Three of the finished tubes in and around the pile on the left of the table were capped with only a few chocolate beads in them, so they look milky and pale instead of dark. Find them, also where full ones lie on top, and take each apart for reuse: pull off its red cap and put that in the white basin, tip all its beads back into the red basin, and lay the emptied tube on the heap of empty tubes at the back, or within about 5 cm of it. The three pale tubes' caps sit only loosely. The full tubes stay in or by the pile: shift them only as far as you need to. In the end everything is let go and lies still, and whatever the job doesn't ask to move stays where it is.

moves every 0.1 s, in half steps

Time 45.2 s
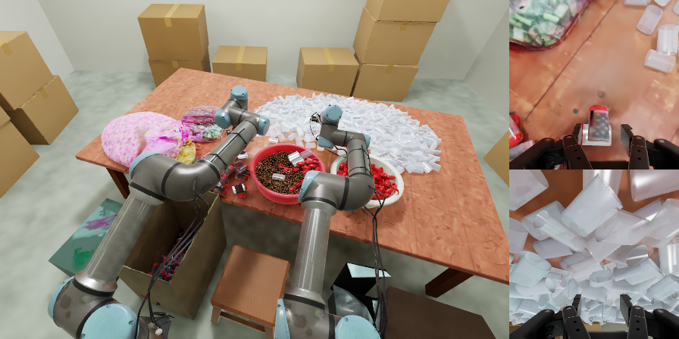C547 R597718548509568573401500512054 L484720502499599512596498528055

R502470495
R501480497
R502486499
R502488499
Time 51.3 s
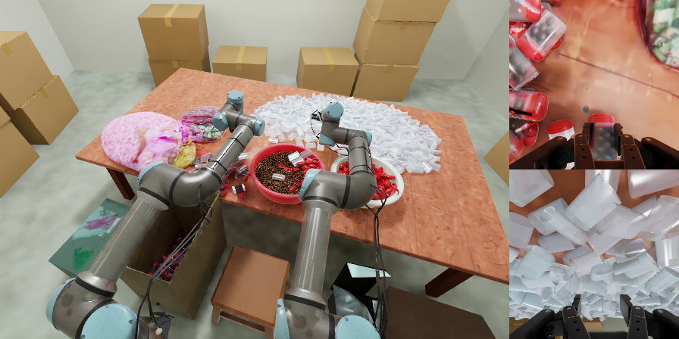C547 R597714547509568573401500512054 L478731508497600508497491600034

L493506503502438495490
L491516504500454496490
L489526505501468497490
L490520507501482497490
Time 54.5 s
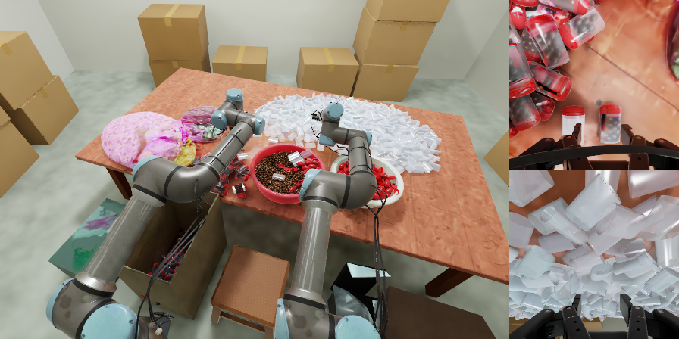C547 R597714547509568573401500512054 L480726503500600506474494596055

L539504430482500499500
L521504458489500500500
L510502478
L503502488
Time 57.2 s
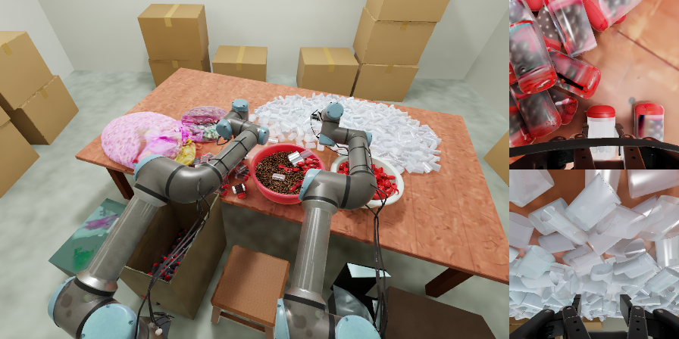C547 R597714547509568573401500512054 L485737495499600500477500597035

L500508500500500500482
L499504498
L499502498
L499492498
L499484498
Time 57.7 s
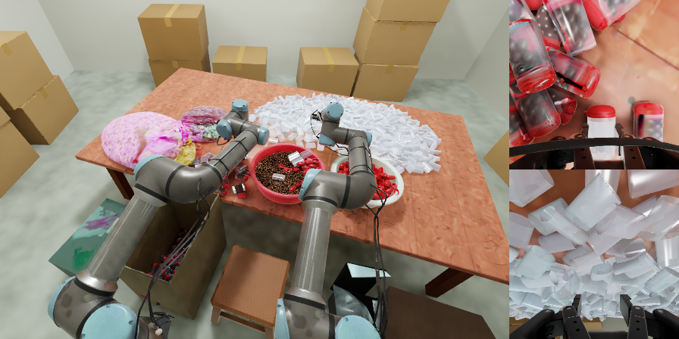C547 R597714547509568573401500512054 L485738495499600500477500597035

L499474498
L499462498
L500452500
L501446502
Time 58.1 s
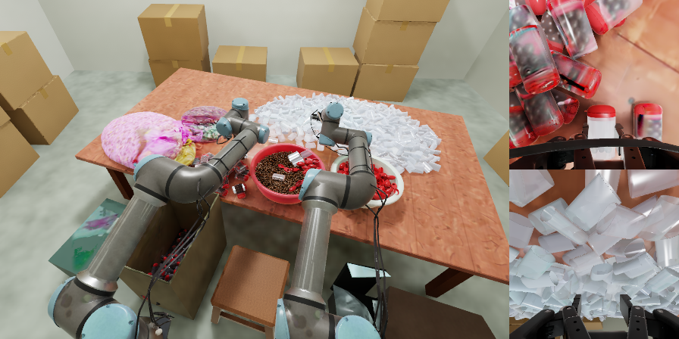C547 R597714547509568573401500512054 L484735495499600499477500597035

L501440502501494497490
L501440502500490496490
L501440502502486495490
L501440502501484493490
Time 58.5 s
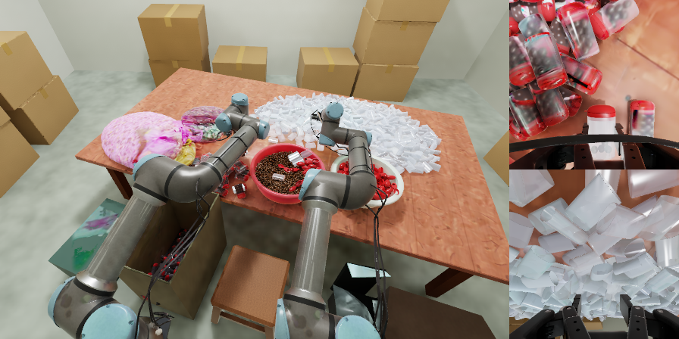C547 R597714547509568573401500512054 L485730495500600499474501597035

L499440503501484493490
L499440503501484493490
L499440503501484493490
L499438503501484493490
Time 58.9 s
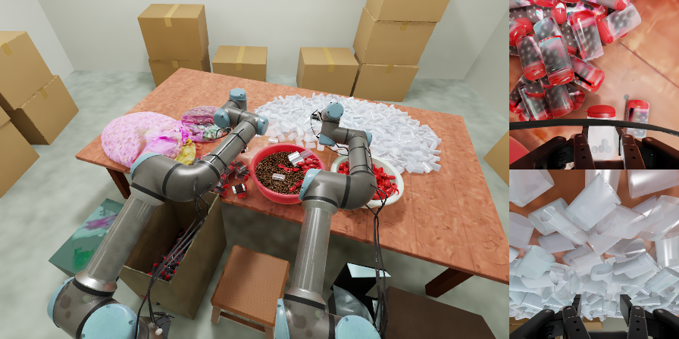C547 R597714547509568573401500512054 L485724495503600499468501595035

L499438503501484493490
L499438503501484493490
L498440501499484494490
L496440502499484494490
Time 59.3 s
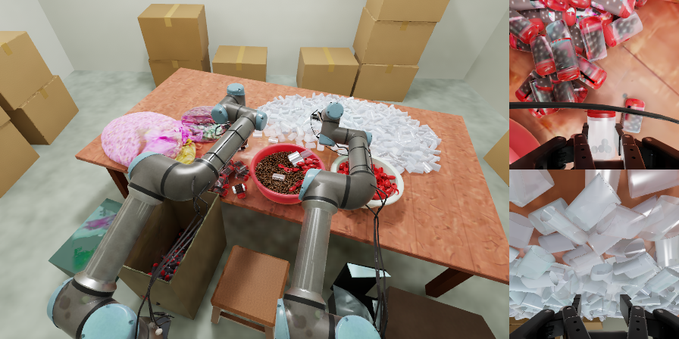C547 R597714547509568573401500512054 L485718495505600499462503592035

L496440502499484494490
L496440502501484493490
L499438503502484495490
L499438503502484495490
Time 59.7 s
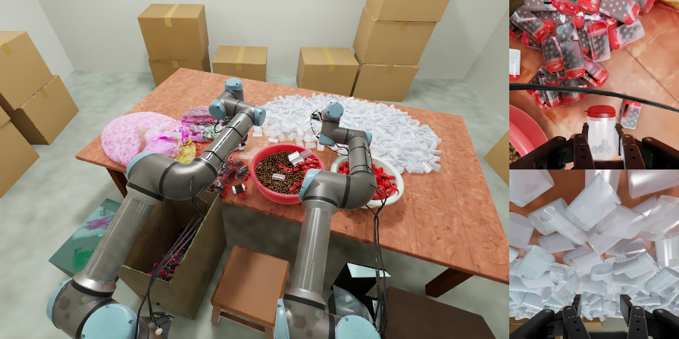C547 R597714547509568573401500512054 L485712495508600500456504590035

L499438503502484495490
L498440501501482493490
L498440501501482493490
L496440502501484493490
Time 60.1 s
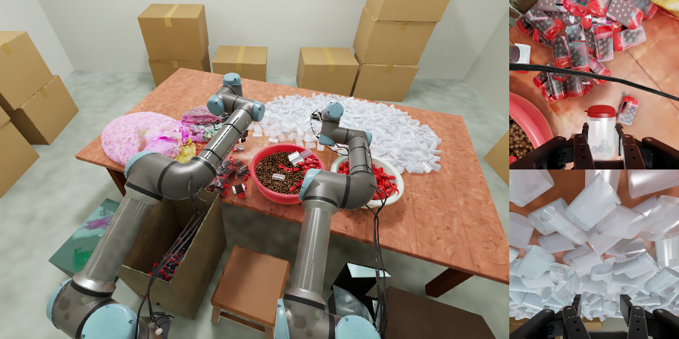C547 R597714547509568573401500512054 L485706495510600500450505587035

L496450502500488496490
L496462502500492496490
L496474502501494497490
L496486502
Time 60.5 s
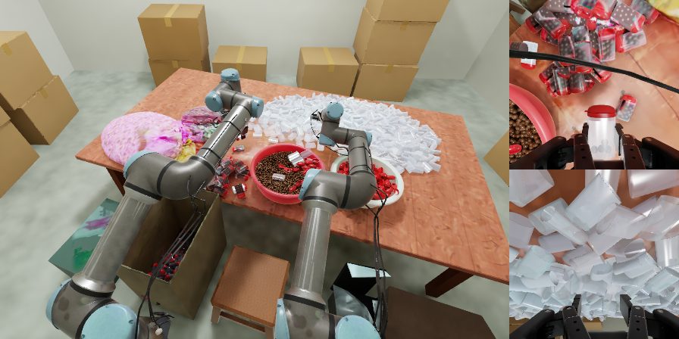C547 R597714547509568573401500512054 L485702495512599501447506585035

L498490501
L498492501
L498490501
L498492501
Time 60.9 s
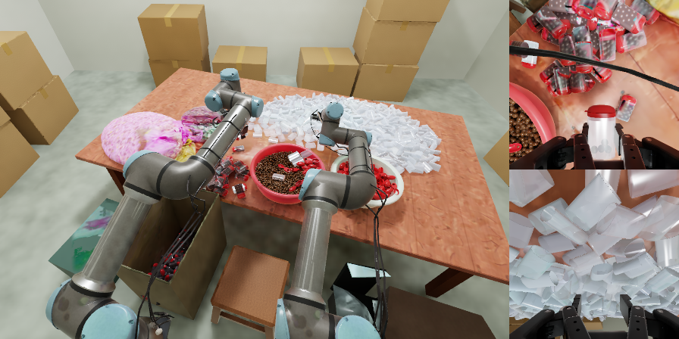C547 R597714547509568573401500512054 L485701495512599501446506584035

L498494501
hold
hold
hold
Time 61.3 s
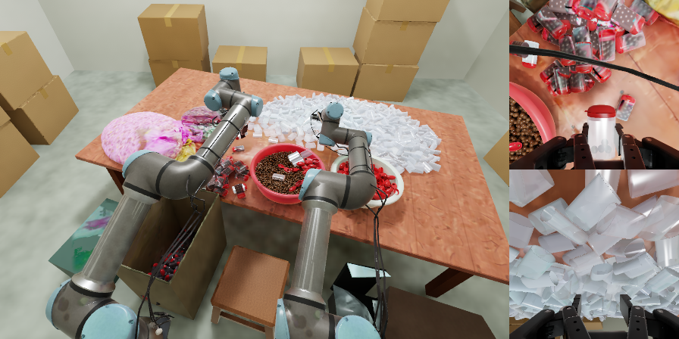C547 R597714547509568573401500512054 L485700495512599501446505584035

hold
L502502499
L508504499497496499490
L518504496497492497490
L532506493493484494490
L545512489490476493490
L559512485487468490490
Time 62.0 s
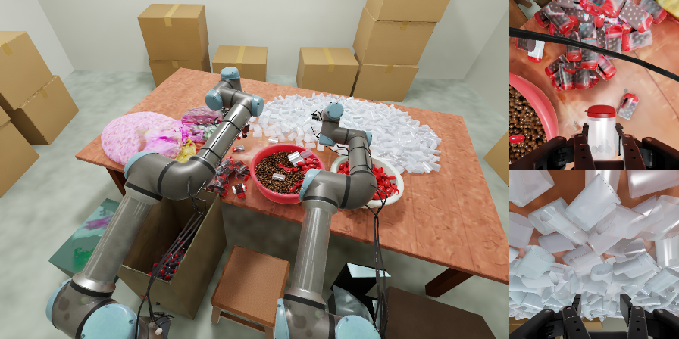C547 R597714547509568573401500512054 L488700495514599500441508581035

L571512482484462489490
L582514477482456488490
L592514470478450486490
L600514465474444485490
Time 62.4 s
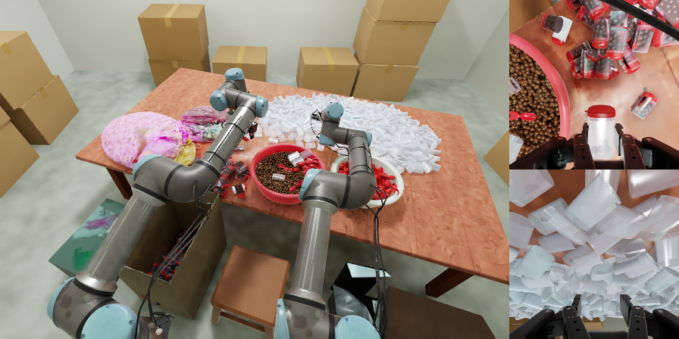C547 R597714547509568573401500512054 L497701492519598497429517568035

L606514458472440486490
L611514453468436486490
L614514447464432487490
L616514440459430487490
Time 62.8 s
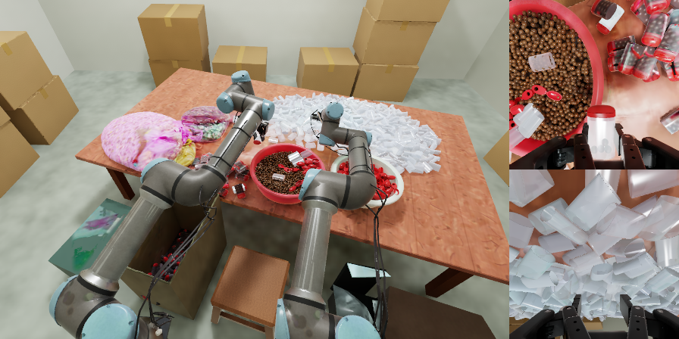C547 R597714547509568573401500512054 L510701487527596491415529544035

L617514433456428489490
L616514427454428490490
L617514422451428493490
L612504418449428494490
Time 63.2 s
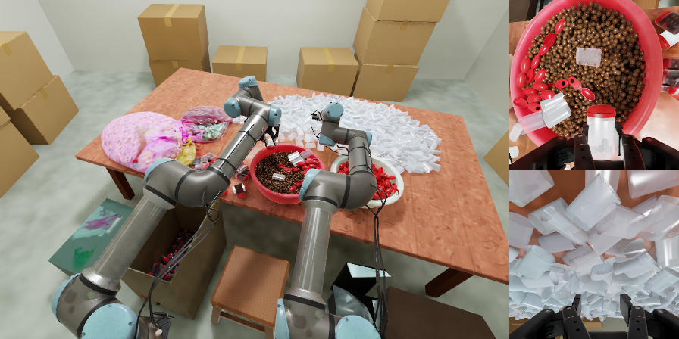C547 R597714547509568573401500512054 L523703479536592482408538511035

L608502413447428495490
L604502408446430497490
L598500404445432500490
L593498402444436501490
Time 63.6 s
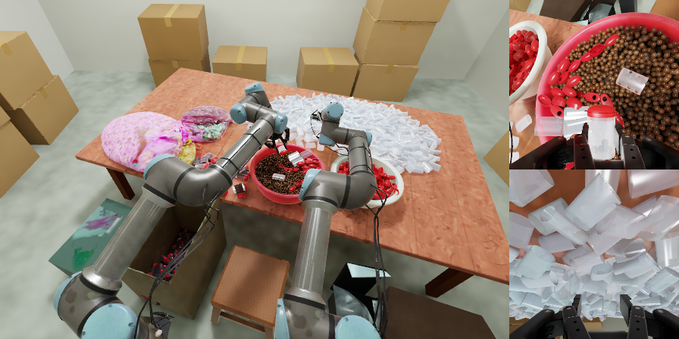C547 R597714547509568573401500512054 L536704469543586474411537475034

L585498401443438503490
L577498403443442505490
L570498406446446506490
L563498409449450507490
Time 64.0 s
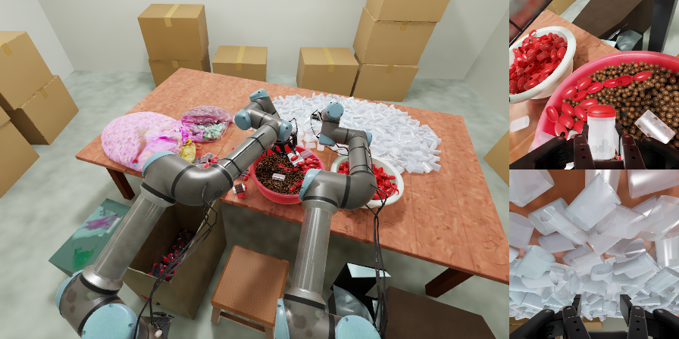C547 R597714547509568573401500512054 L545703457550580466420527446034

L555496412451454508490
L549496417453458508490
L541496425458464508490
L536496434462468508490
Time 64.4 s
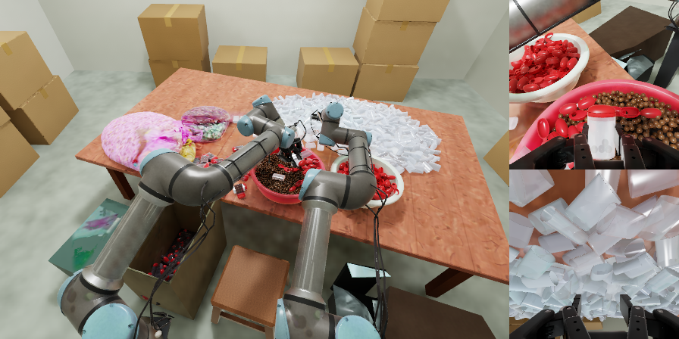C547 R597714547509568573401500512054 L551703448554575461431512429035

L530496443468474507490
L524498455475480507490
L516498467482486504490
L510500478488492503490
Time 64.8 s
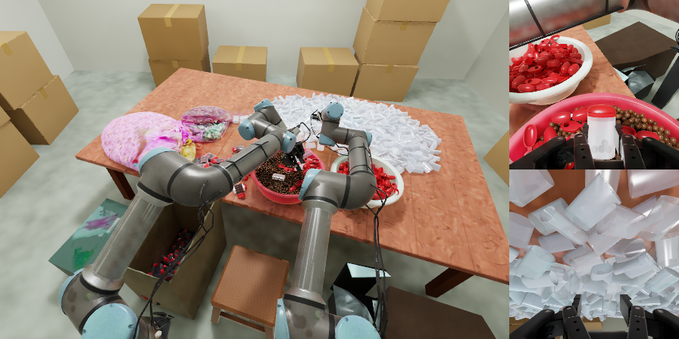C547 R597714547509568573401500512054 L554703442556571457438502422035

L507500486494496501490
L505500491
L504500494
L503500497
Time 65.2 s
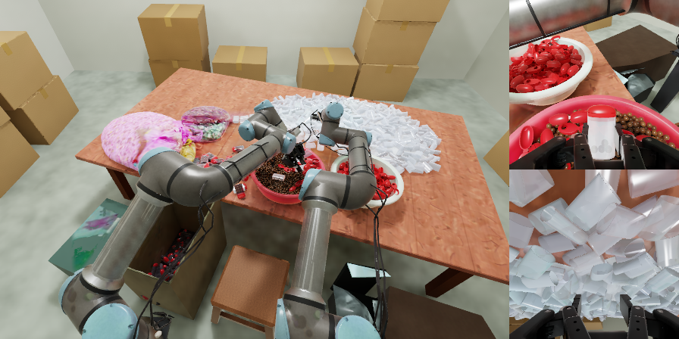C547 R597714547509568573401500512054 L554703441556571457439500421035

L503500497
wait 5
R499498498500498500500
R500494491497494499500
R502488479494488496500
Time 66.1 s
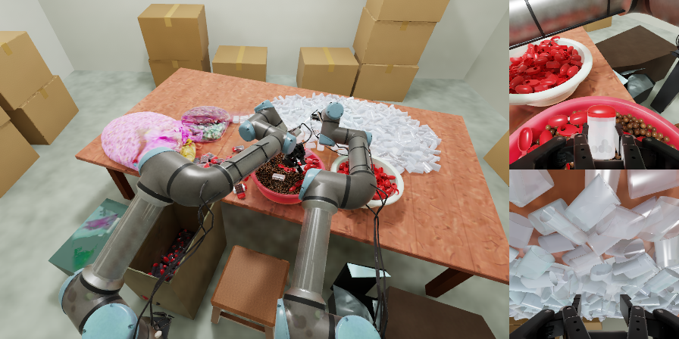C547 R597714547508568573401500511054 L555703440556571457439500421035

R506478464491482495500
R507468447486474493500
R504460426483466492500
R501452403482460493500
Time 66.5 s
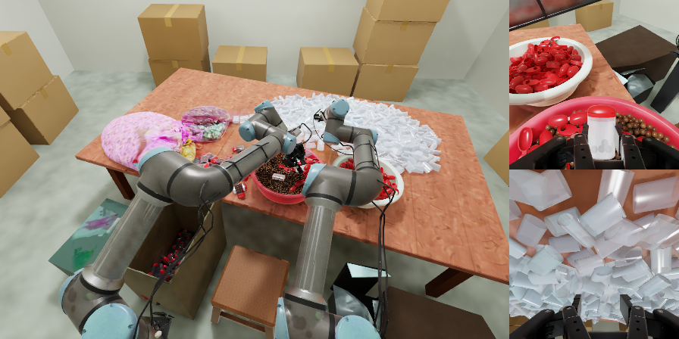C547 R597711541503572570400503501054 L555703441556571457439500421035

R497444379480452494500
R490438354480448494500
R480434330481442495500
R469432306483440496500
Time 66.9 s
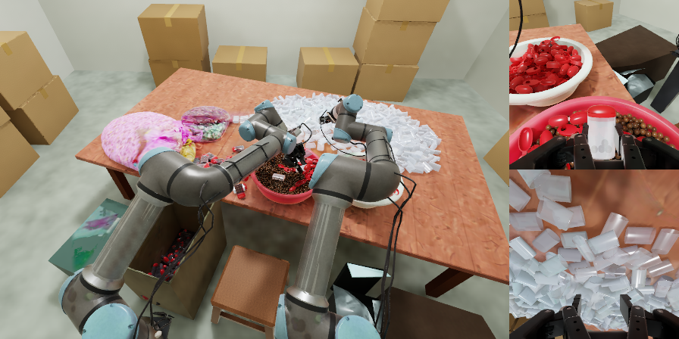C547 R596704525491577563402505480054 L555703441556571457439500421035

R456434286485438500500
R443436267488438503500
R429440256494438507500
R442456309496452506500
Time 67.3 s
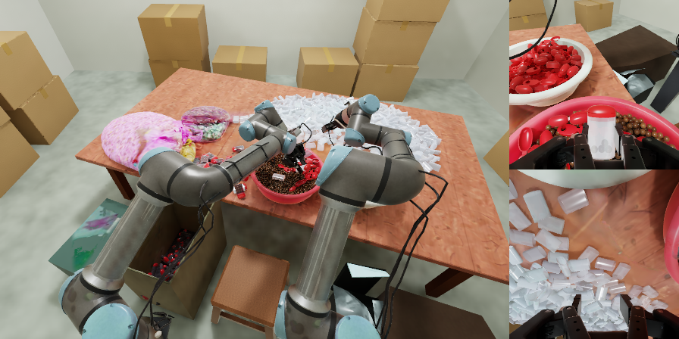C547 R590696498475581554411503455054 L555703441556571457439500421035

R433460304500454509500
R425464301502456510500
R414466284505454511500
R406468277509454511500
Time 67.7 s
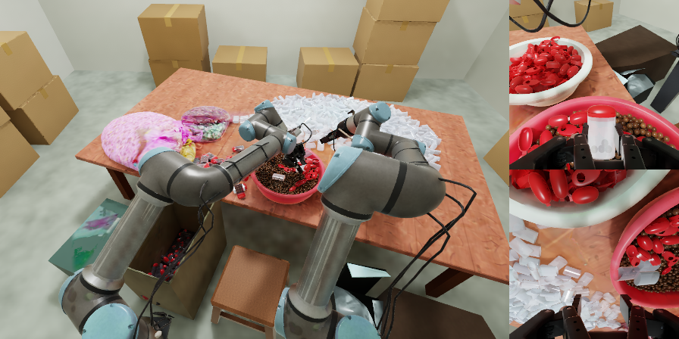C547 R581691474462579548421500438054 L555703441556571457439500421035

R401474279510456513500
R403480294513462514500
R408486316513466514500
R417492342512472512500
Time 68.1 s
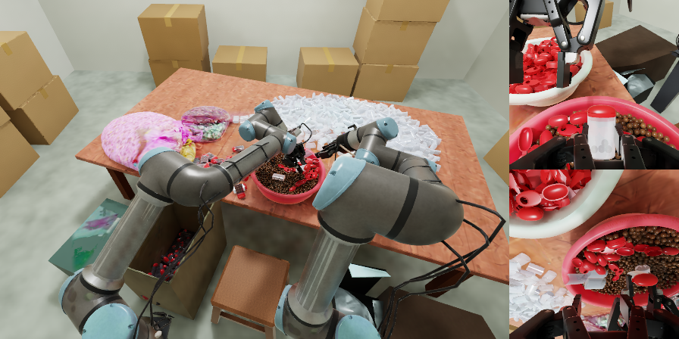C547 R570688449450574544433499426054 L555703441556571457439500421035

R434496374511478510500
R451498408508486508500
R468500442506492504500
R481500467503496503500
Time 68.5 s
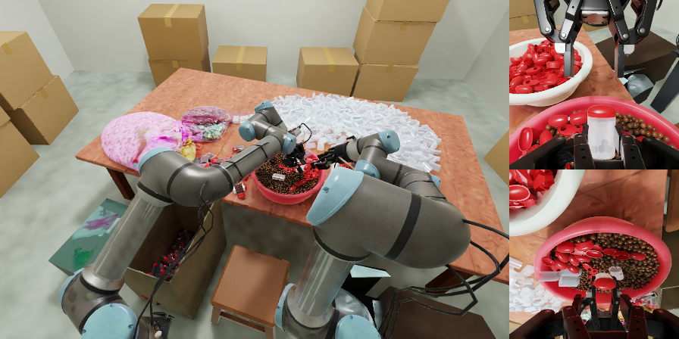C547 R563687437444571543438500421054 L555703441556571457439500421035

R491502484
R497502493
hold
hold
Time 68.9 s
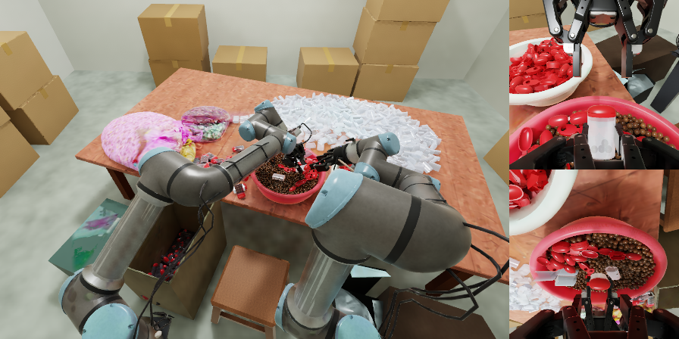C547 R562687435444570543439500421054 L555703441556571457439500421035

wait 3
R497508503
R492516508
R489524509
R485532511
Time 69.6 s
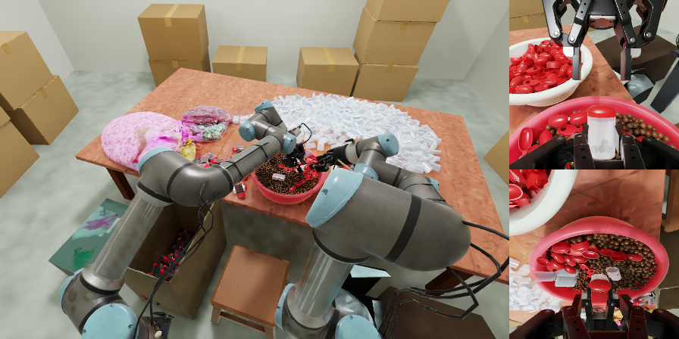C547 R562688436444570544439500421054 L555703441556571457439500421035

R485534511
R483536512
R483536512
R481536513
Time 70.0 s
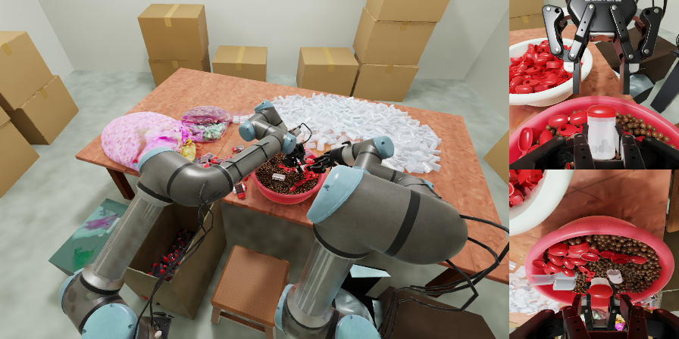C547 R560692437444570544439500421054 L555703441556571457439500421035

R481534513
R481530513
R485524511
R486520508
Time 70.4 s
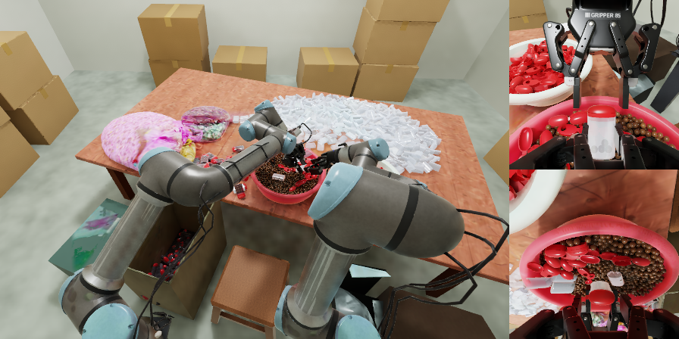C547 R558696439444570544439500421054 L555703441556571457439500421035

R490516507500500500461
R493512505500500500461
R495508502498500501461
R496506502
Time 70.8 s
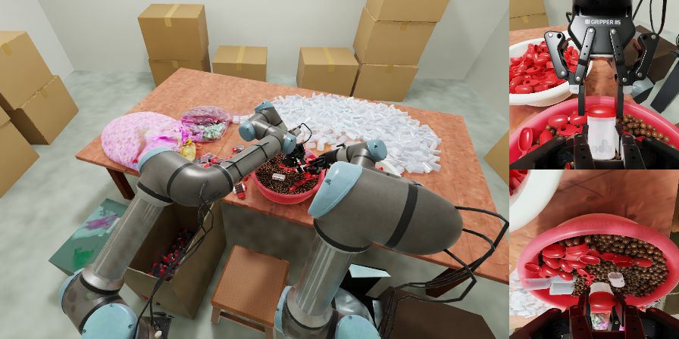C547 R557697439444570544439500421039 L555703441556571457439500421035

R498504501498500501473
R498504501499500498479
R500504500499500498479
R500502500499500498479
R502500499
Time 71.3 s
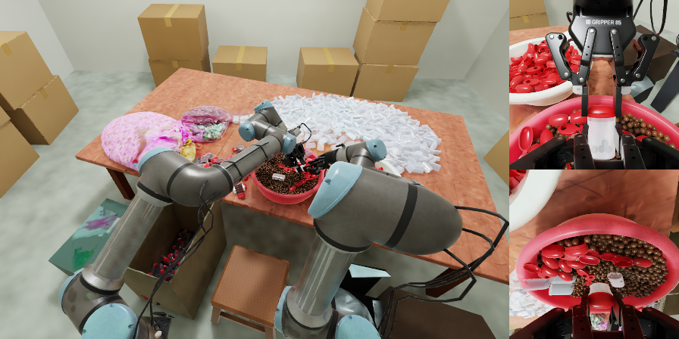C547 R557697439444571543439500421036 L555703441556571457439500421035

R504498498
R507492495
R510488493
R515482489
R519478487
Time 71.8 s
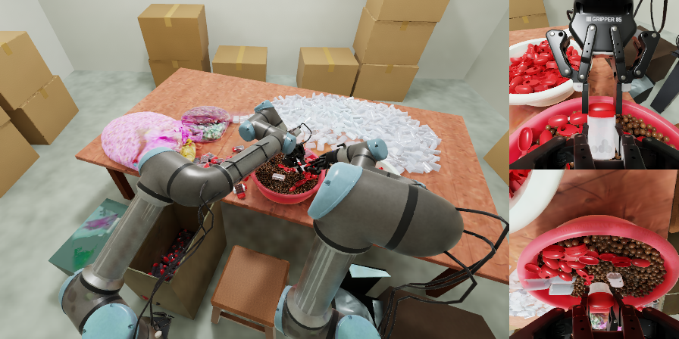C547 R558696438444571543439500421036 L555703440556571457439500421035

R520476487
R520474487
R520474487
R520472487
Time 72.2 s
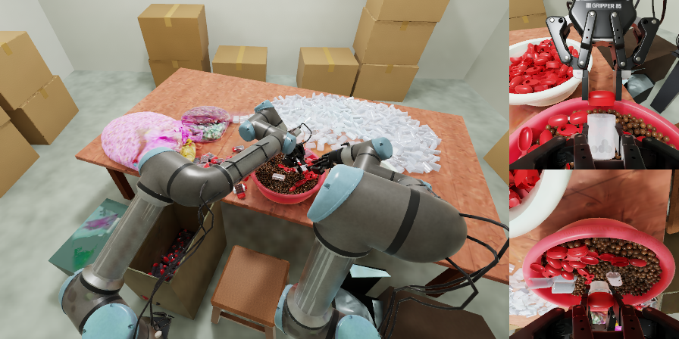C547 R560693437444571543439500421036 L555703441556571457439500421035

R517478488
R512484493
R507490497
R504494498
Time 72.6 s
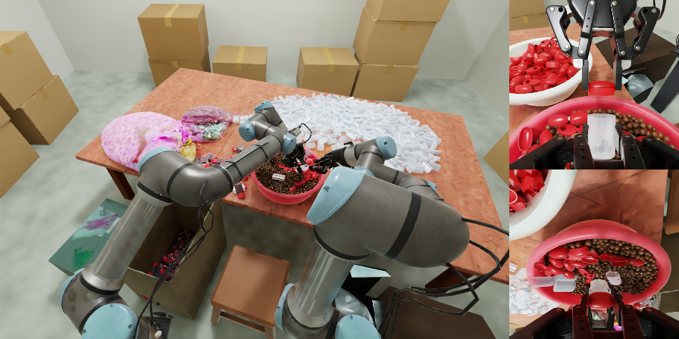C547 R562691435444571543439500421036 L555703441556571457439500421035

hold
hold
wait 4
R531508515
R612526545
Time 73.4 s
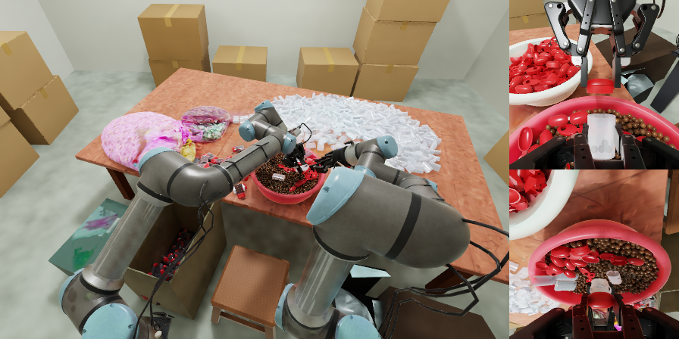C547 R563691436444571543439500421036 L555703441556571457439500421035

R718554574
R704552567
R773574570
R710560545
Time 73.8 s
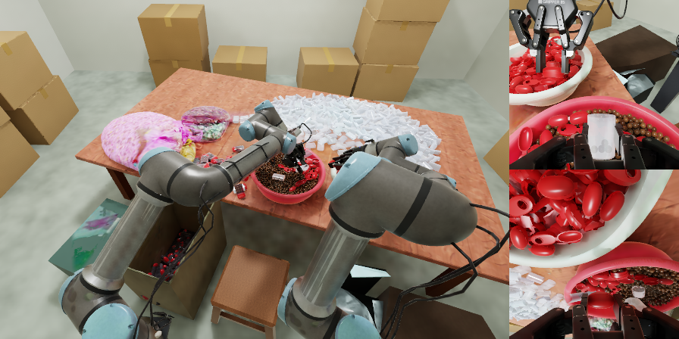C547 R588697444444571543439500421036 L555703441556571457439500421035

R739574537
R711568523
R660554515
R605538506
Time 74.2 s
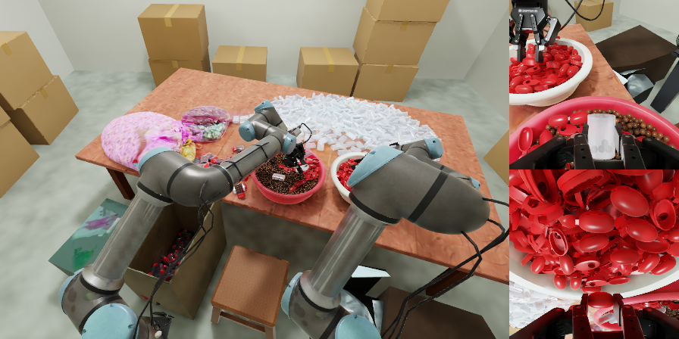C547 R613704448444571544439500421036 L555703441556571457439500421035

R558524503
R529514500
R513510501
R506506499
